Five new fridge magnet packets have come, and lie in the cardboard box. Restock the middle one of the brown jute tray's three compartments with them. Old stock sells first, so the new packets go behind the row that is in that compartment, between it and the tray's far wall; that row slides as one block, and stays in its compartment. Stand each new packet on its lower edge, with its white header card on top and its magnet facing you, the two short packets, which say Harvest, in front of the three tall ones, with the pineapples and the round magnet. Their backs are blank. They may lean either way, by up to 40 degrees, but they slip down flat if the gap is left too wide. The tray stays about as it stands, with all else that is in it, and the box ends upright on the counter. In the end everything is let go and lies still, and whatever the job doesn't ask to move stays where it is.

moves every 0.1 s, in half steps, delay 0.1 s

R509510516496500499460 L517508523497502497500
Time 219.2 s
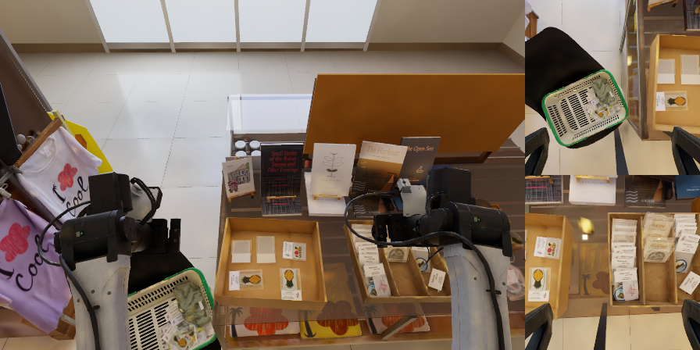C548 R582643335499588547600499504098 L444640330500587550600499503098

R518520532492500499460 L533514548493504495500
R525528548490502498460 L545520570489504494500
R524516541494500498460 L533508557495500496500
R525506541499500496460 L532502552497496497500
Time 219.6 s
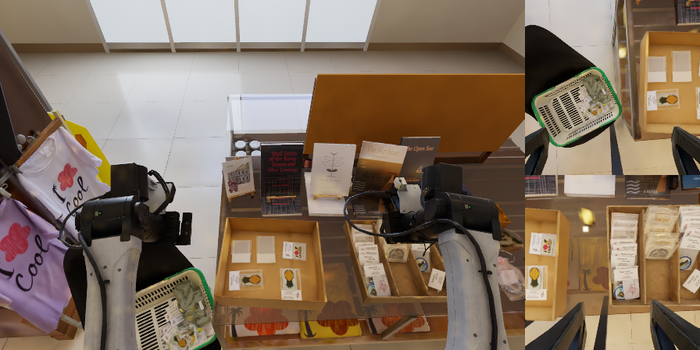C548 R584650340498592539600501503023 L451646338506590542600494498098

R529500543502500494476 L537500550499496497500
R535508551500500494491 L552508562497498497500
R529508543 L537512545494496498500
R530512541499498496500 L537514543496496501500
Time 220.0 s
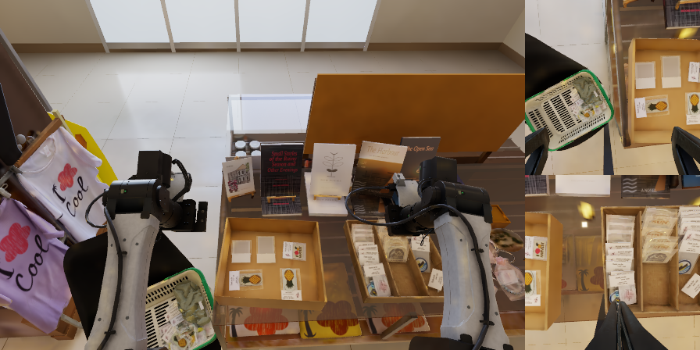C548 R587654346499593536600500503002 L459649346509592538600492496098

R532512541499498496500 L544510544496496501500
R536518547498498495500 L558514551496498501500
R529512538 L543512539
R529516536499498496500 L543518535496496501500
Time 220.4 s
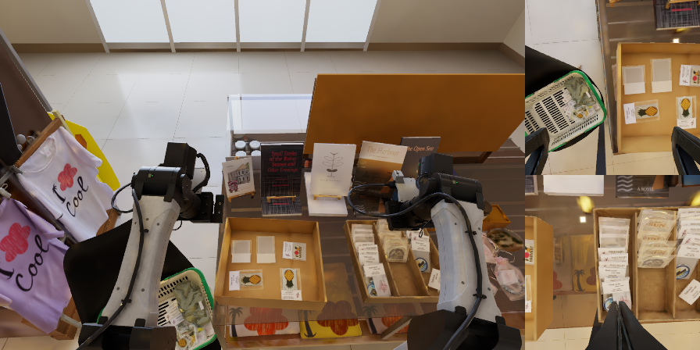C548 R591658351499595532600500503002 L467652352510593535599491494098

R531516537499498496500 L547518534497496501500
R537522543498500495500 L563522542496498501500
R531518537 L548520532
R530522534498498495500 L547522530497496503500
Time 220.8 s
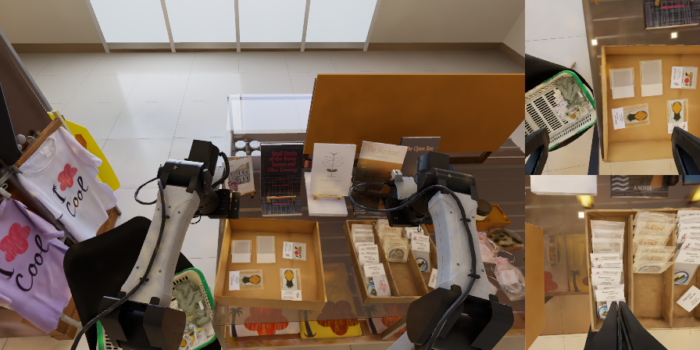C548 R594663355499596528600500502002 L476656357512594531599490493098

R533522533498498495500 L551522525497494503500
R539530538495498496500 L567526531496496505500
R533524531 L552522525
R532526529497498497500 L549526522496496505500
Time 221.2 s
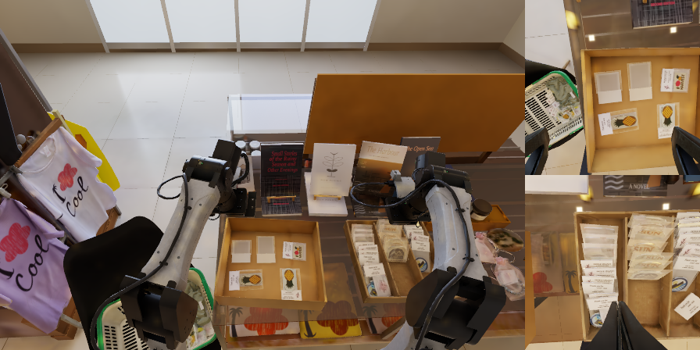C548 R598669360499597525600500502002 L487661360511595527599490492098

R533526527497498497500 L551528518496496505500
R537532533495498496500 L563532521496496505500
R533528527 L552528515
R532532524495498496500 L553530511496496505500
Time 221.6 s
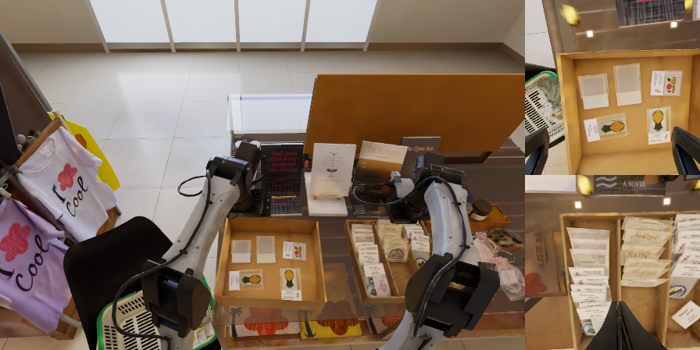C548 R602676363499598521600500502002 L497667362511597523599491491098

R532532524495498496500 L554530509498496506500
R537540526494498498500 L564536511498496506500
R532532522 L553532507498498506500
R532536518494498498500 L552534504498498506500
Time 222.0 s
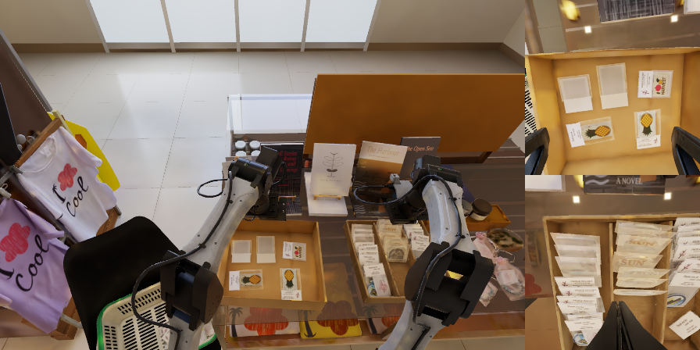C548 R606683366499599517600501502002 L507673362510597521599492490098

R531536520494498498500 L552534504500496506500
R534540523494498498500 L560536505500496506500
R530536517494498498500 L552532502500498506500
R528532512 L544530501500498506500
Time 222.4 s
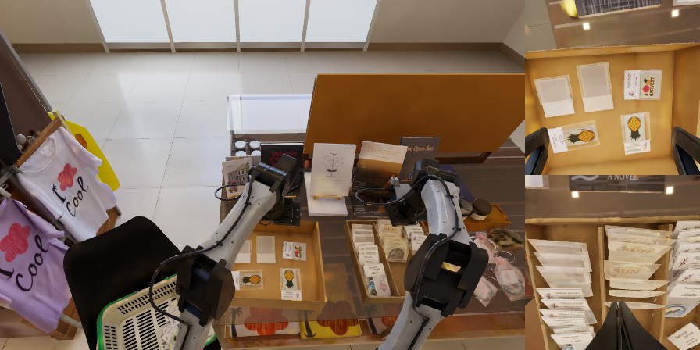C548 R609689368498599514600501502002 L517678361509598519599493489098

R524524511497498497500 L532524501500496506500
R524522511496498499500 L529520502502496507500
R523526508 L526522499500496506500
R521522508 L522520499500496506500
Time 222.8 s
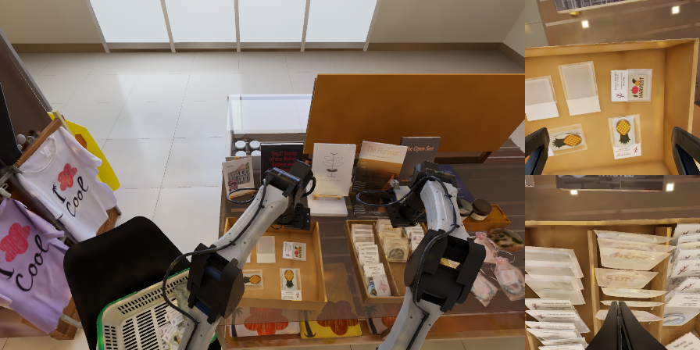C548 R611692369498599513600501503002 L521681360508598519599494489098

R518516504496498499500 L516518502500496506500
R515514505 L514514503502496507500
R513514505 L512514502502498507500
R515514505496498499500 L513514500500498506500
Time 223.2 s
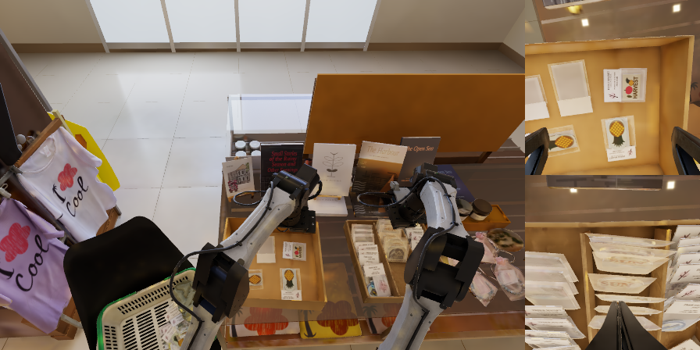C548 R612695370498599512600501503002 L524683360507598518599495489098

R516514504 L513514500500498506500
R516510504 L508512503500498506500
R513508500 L502510501500498506500
R511504500 L497508501500498506500
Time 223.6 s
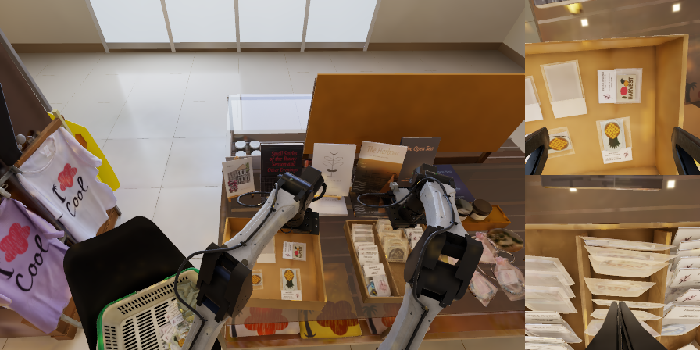C548 R613696370499599511600501503002 L526684360508598518599494489098

R510504502 L496506501500496506500
R511504500 L496506501500496506500
R511504500 L496506501500498506500
R507504498 L496506499500498506500
R505502498 L497506497
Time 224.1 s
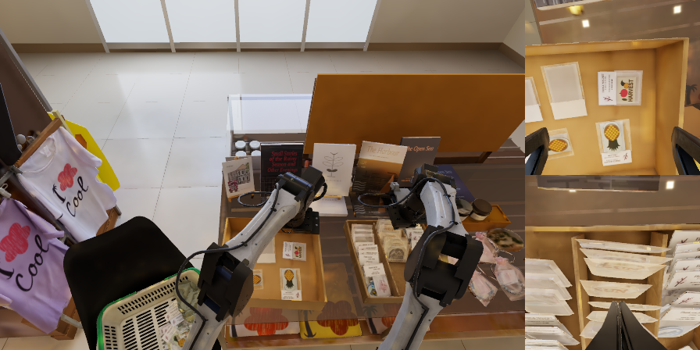C548 R614696371499599511600501503002 L526684361506598519599496490098

L497502497
L497500497
L497500497
R497500497 L495502496
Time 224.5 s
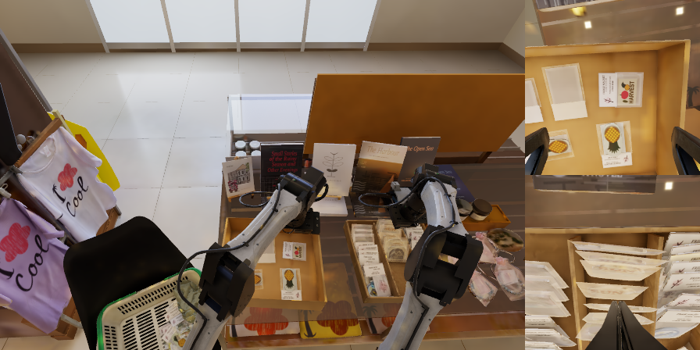C548 R614696371500599512600500504002 L526684361505598520599497490098

R497500497 L497502497
hold
R497500497
R497502497
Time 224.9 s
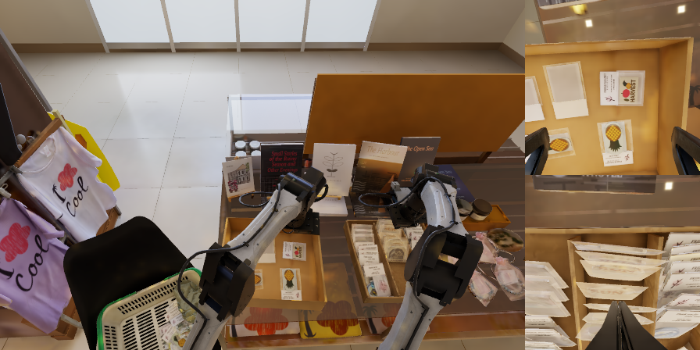C548 R614696371500599512600500504002 L526685360505598519599497490098

R497500497
R497500497
R497500497
R499502497
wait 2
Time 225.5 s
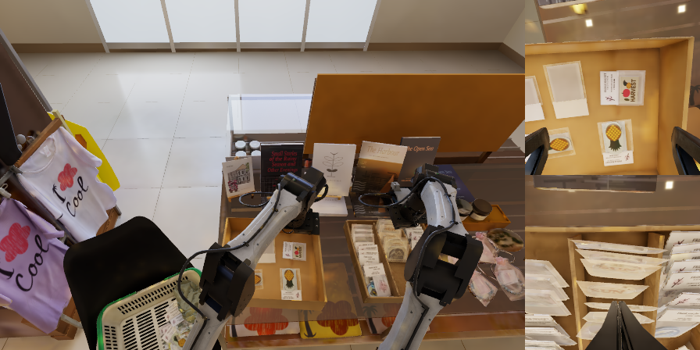C548 R614696371499599511600500504002 L526685360504598519599497490098

hold
R503514499 L504522501502502501500
R507528498 L509546503504502499500
R509540499 L512568502
R511554498 L517566506511502498500
R515558501 L522550510519502494500
R515558505 L521542512522502493500
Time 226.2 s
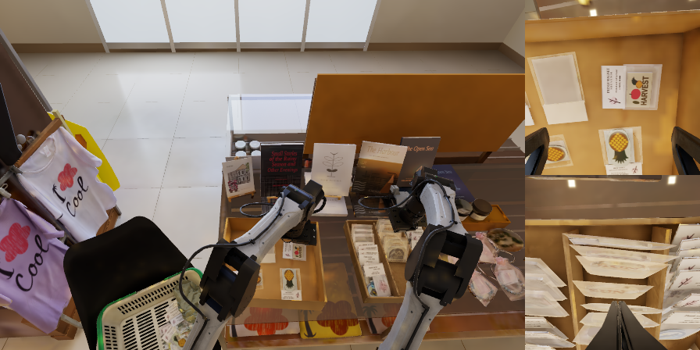C548 R614701369498600508600502503002 L525701358499599514599502489098

R513540498 L524520517523500489500
R510526489 L525500524522500487500
R509514482 L526492527522498487500
R508500479507498498500 L522496521517498489500
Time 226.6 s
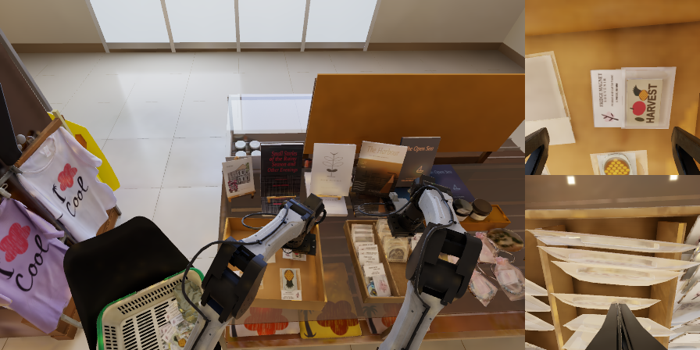C548 R616706368498600508600502503002 L527709358500598517599502488098

R506500472 L519508513514500492500
R507500464 L518516509511500493500
R504500459 L516524508508500495500
R501500458 L516530508508500496500
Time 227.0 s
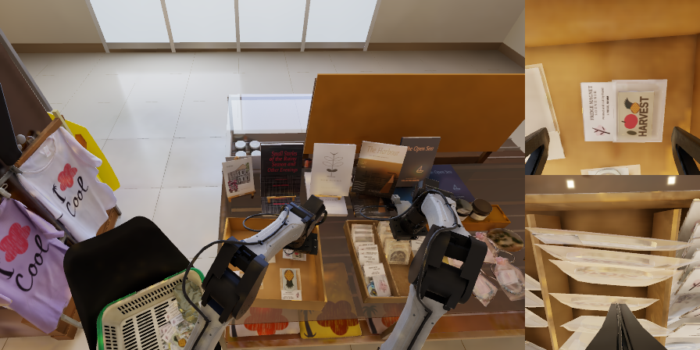C548 R617707365499599510600501503002 L529711360502598521599500488098

R500498460 L512526507506498496500
R500498460 L508524503
R499498468 L504520499
R498498476 L504514499
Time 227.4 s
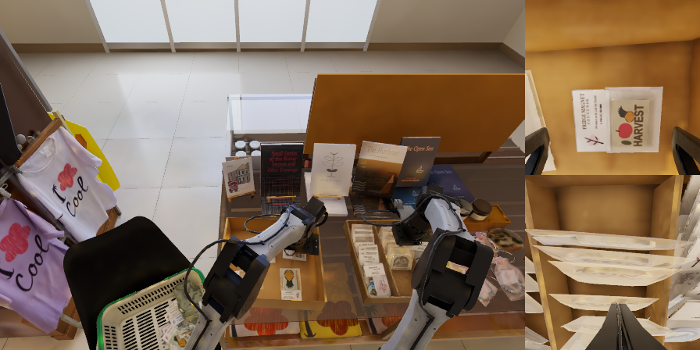C548 R617707360498599510600501502002 L530713361504597522599499489098

R497498484 L503514499
R498498487 L503514497
R498498487 L503510499
R498498489 L504504501
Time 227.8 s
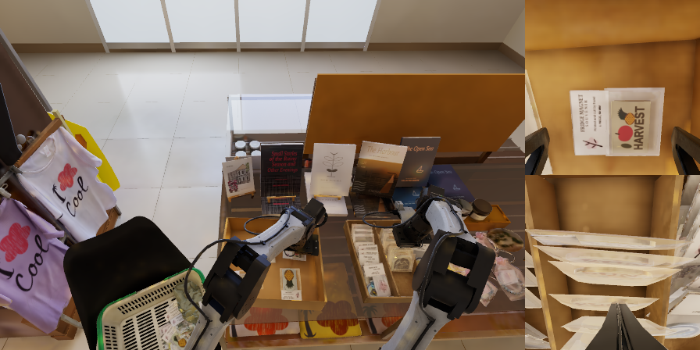C548 R617707359499599511600501503002 L530714360504597523599498489098

R499474496
R499450502
R492422504504500499500
R488400509510500497500 L497502497
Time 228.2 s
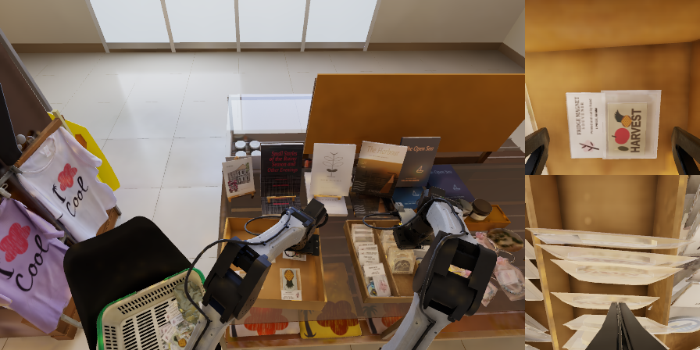C548 R616704358498600509600502503002 L531714361504597523599498489098

R487402512512500496500
R481406512516500497540
R477418511515502499540
R473428509515502499540
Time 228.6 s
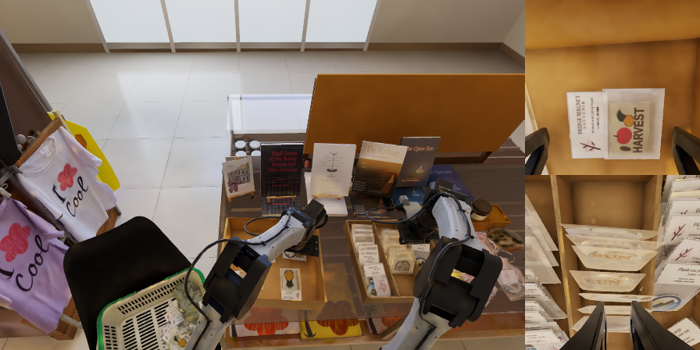C548 R616695357500599513600500504041 L530715360504597523599499489098

R472434513515502499540
R471440515516502502537
R474448514514502503518
R474454512513502505505
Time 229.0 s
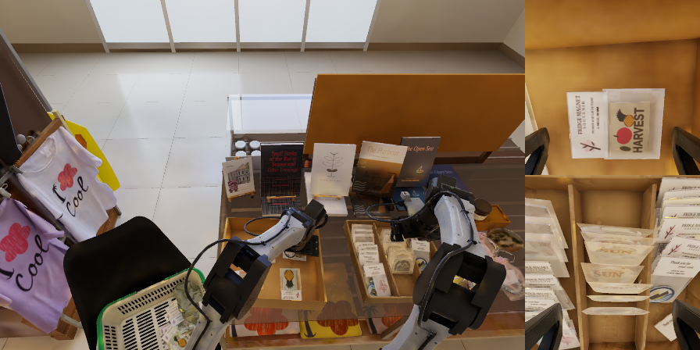C548 R615689357501599517600498504087 L530715360504597523599499489098

R472456513513502505500
R472456513513502505500
R472456513513502505500
R474462512511502504500
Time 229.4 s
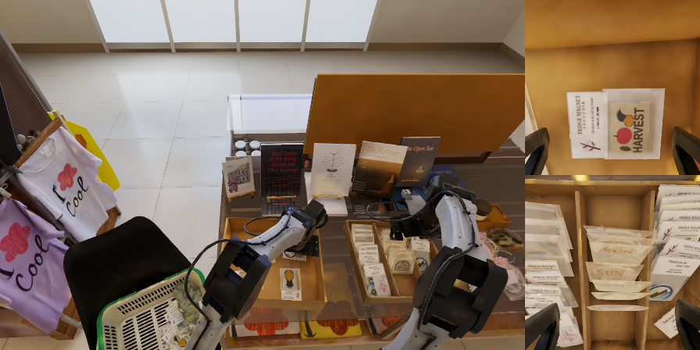C548 R614687357501598519600498504088 L530715360504597523599499489098

R476470513509502503500
R479474511509502505500
R479474511509502505500
R479474511509504505500
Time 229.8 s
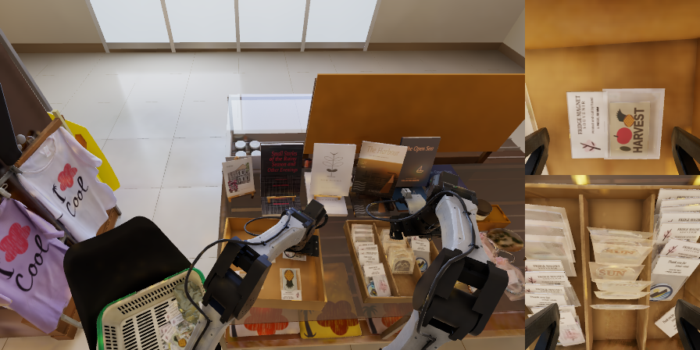C548 R613686357501598520600498504088 L530715360504597523599499489098

R481474512507504505500
R483476511508502503500
R490482509506502502500
R497484508
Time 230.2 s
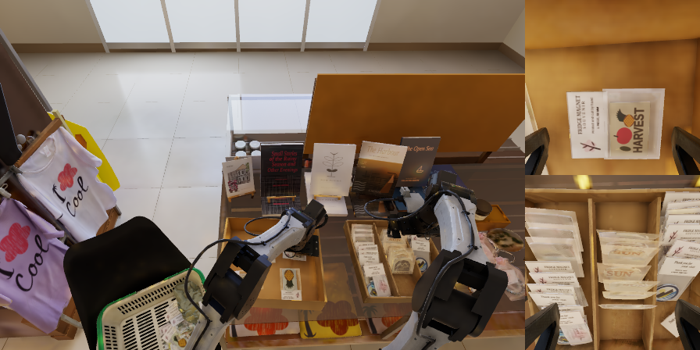C548 R610684358499598521600500503088 L530715360504597523599499489098

R502488507
R504492508
R502496505
hold
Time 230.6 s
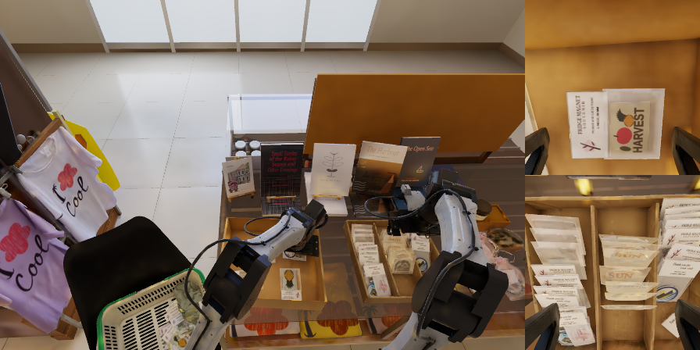C548 R611683359499597523600500502088 L530715360504597523599499489098

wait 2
L504502501
L504508501
L506518502
L503528503
L503526503
L501526503
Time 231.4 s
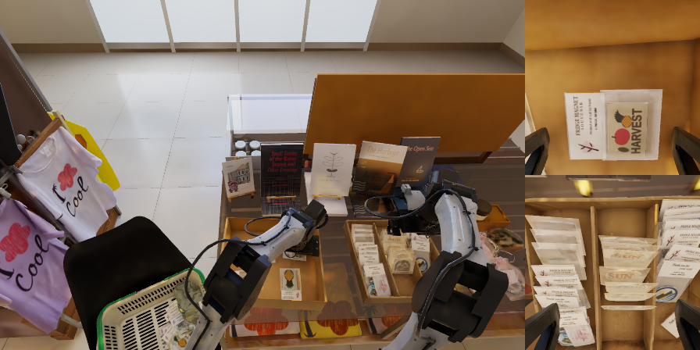C548 R610683359499597523600500502088 L531716360504597523599498489098

L501522503
L502522501
L500522500499498502494
L500522500499498502494
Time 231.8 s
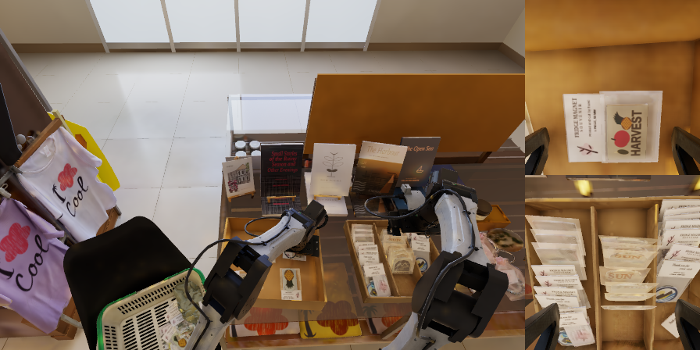C548 R610683359499597523600500502088 L531716361505597524599498489096

L500522500499498502489
L498518499497498501489
L498510499499500502489
L501506498498500499489
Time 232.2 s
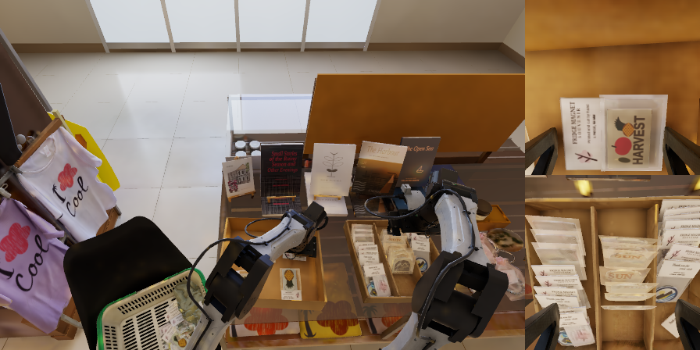C548 R610683359499597523600500502088 L531717361503597524599499490079

L501506498498500499489
L501506496498500499489
L501506496498500499494
L501506496498500499494
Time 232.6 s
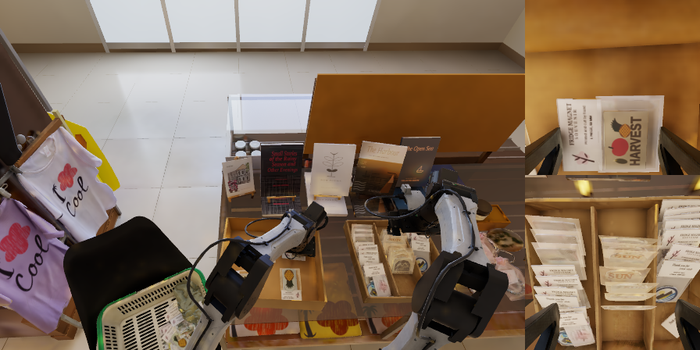C548 R610683359499597523600500502088 L531717361503597525599499490076

R493496502 L499476497497500501494
R485490505499500502500 L496446499497500501504
R480484508 L495420502
R478480507501502503500 L489394500499502502500
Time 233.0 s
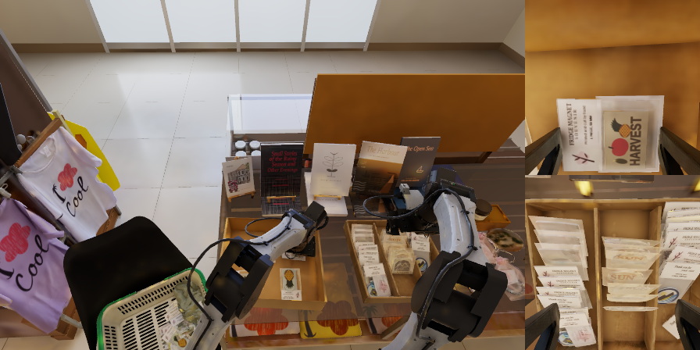C548 R609682360499597524600500504088 L531715361503597524599500490076

R479480505501506504500 L481380495501504503500
R478480501500506506500 L471376487502504507500
R476476502500506506500 L467362486505510508500
R474476501500506506500 L465342490514516509500
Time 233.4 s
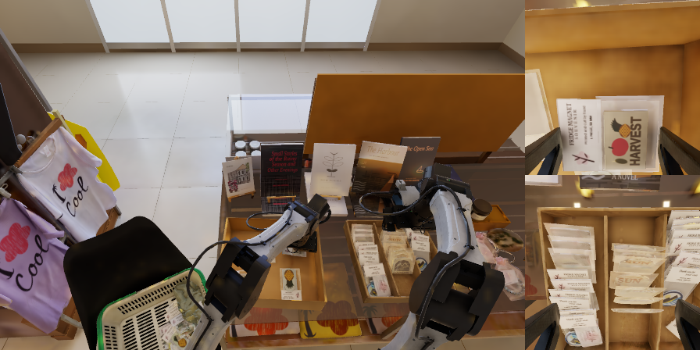C548 R605679362498597524600501504088 L530706360500598521599503489076

R479482499500506506500 L470356495517516506500
R482484498500506506500 L468362495517516506500
R479480499501506509500 L479388505523524508500
R473474503501506509500 L486404514528536512500
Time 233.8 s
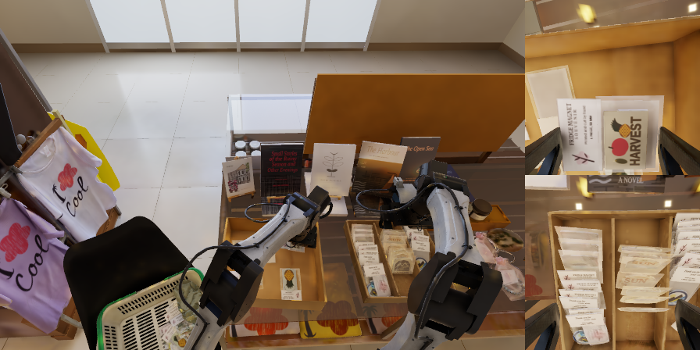C548 R603678362498597524600502503088 L527697360498597525598507481076

R466470505501506509500 L496416522536544513500
R464472504501506509500 L506426525539548514500
R465476502498506510500 L514428533543548511500
R466478500498508510500 L520426544547548511500
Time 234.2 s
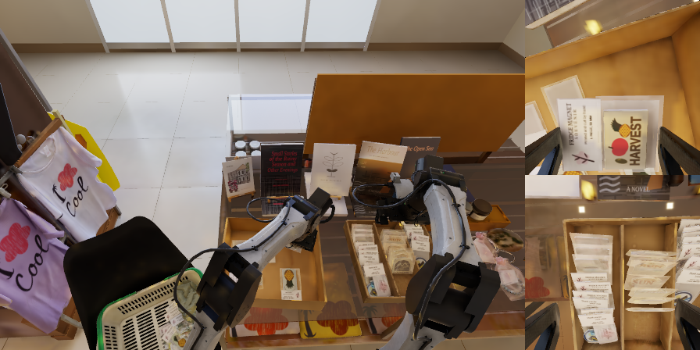C548 R598674364496597525600503502088 L528698361496594534591518462076

R467478503498508510500 L519420547550548510500
R467482503498508510500 L520412550552546510500
R467482503498508510500 L523404549554544509500
R469484504496508511500 L523398549554542509500
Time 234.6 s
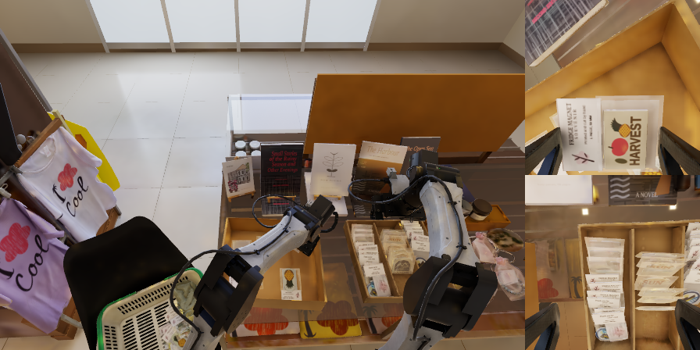C548 R594670365495596527600505501088 L530698364498588548578531446076

R469486504496508511500 L522396546554540509500
R469488504496508511500 L522392546554538509500
R467496503494508511500 L520388544556536510500
R467498503494508511500 L521384542557536508500
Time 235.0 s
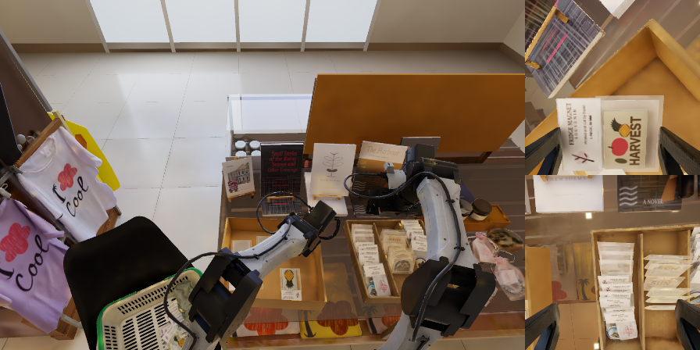C548 R590666365493596528600507499088 L531697367501581559566544439076

R466496505494508511500 L520380539557534508500
R466496505494508511500 L520374537559532509500
R466494507495508509500 L521370535559528509500
R464496506494508511500 L523370532559528509500
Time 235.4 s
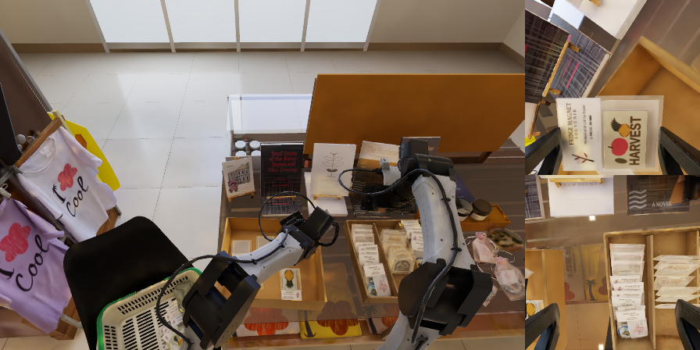C548 R585663366492595530600509498088 L533695369505570571550559437076

R463496503492508510500 L521368529559526509500
R461496503492508510500 L518368526559524509500
R460494500494508511500 L520366522559522509500
R456492499494508511500 L521364518559522509500
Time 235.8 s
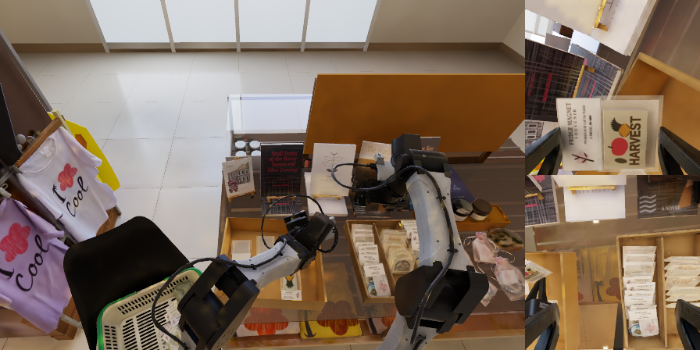C548 R579659367490595531599511497088 L535692371510559580535574442076

R455486496495508509500 L522364515559522509500
R451478495497508509500 L524362511557522508500
R448476490498508510500 L524362509557520508500
R450476486498510510500 L526362505559520509500
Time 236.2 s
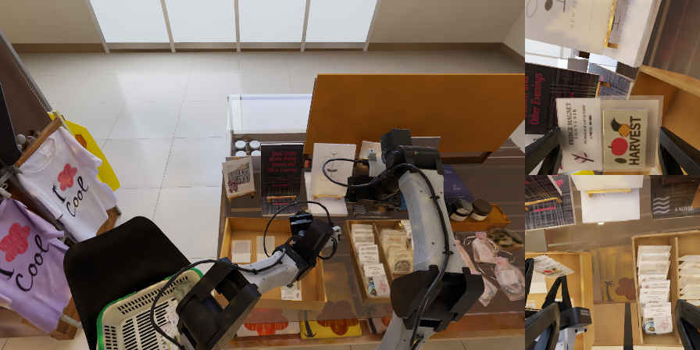C548 R571654366488594532599514496088 L538689371516547587519585451076

R450470480498508510500 L528366500559520509500
R449456477502508511500 L529368496559520509500
R447454470502508511500 L531368492559520509500
R447458464502508511500 L532372488558518510500
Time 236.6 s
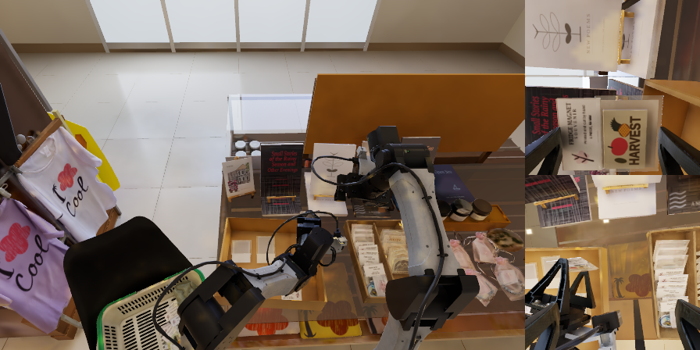C548 R563651364485594531598517495088 L543685369523533591503594465076

R454474462502508511500 L532380482557518512500
R464486464501508509500 L534388478558518515500
R479506469497508508500 L530398475558516515500
R485522482498506506500 L527406472558514517500
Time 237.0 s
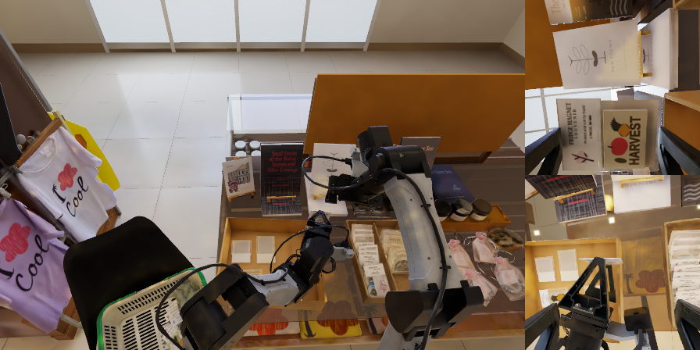C548 R556649357483594530598520494088 L549677364532515594487598488076

R490530492499506504500 L519414466557510519500
R492530499 L512416462556508521500
R490526509505504504500 L503418474547504511500
R492524516508504503500 L500420487536500500500
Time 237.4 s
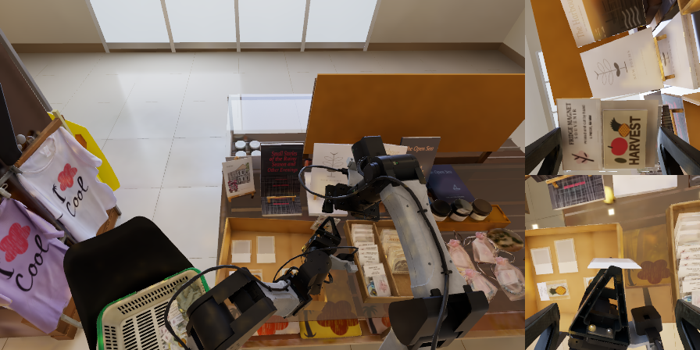C548 R555654355483595527598520492088 L551675359536504593474596506076

R491520520508504503500 L497428497526498492500
R494512517508504503500 L496438499518498492500
R496508516509504503500 L496446499514498490500
R497510514508504503500 L496450499512498491500
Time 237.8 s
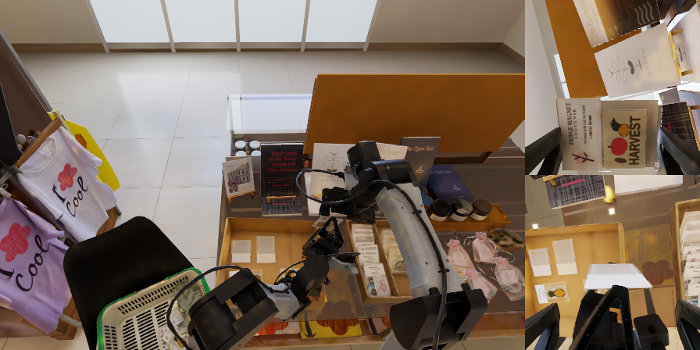C548 R554658356482595527598520492088 L551672359536498593474596513076

R495514513508504503500 L498454499510498491500
R495514513508504503500 L498462499507498492500
R495514513508502503500 L498466499506500494500
R495506513508504503500 L500470500505500493500
